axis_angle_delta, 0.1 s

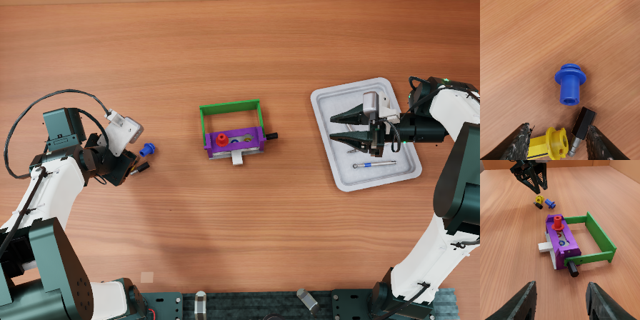R 339 -165 143, 12 97 -23, 99 -13 -1, 32. L 321 272 60, 42 -27 -87, -59 -81 -3, 36. Camera 17 19 892, 33 1 -95, -2 -100 -2

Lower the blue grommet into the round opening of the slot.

right position: 0.2 -0.2 0.5; rotation: 0.49 -0.84 -0.23 1.4; gripper: 3.2
left position: 0.2 -0.7 0.2; rotation: -0.80 -0.39 -0.45 2.6; gripper: 3.6
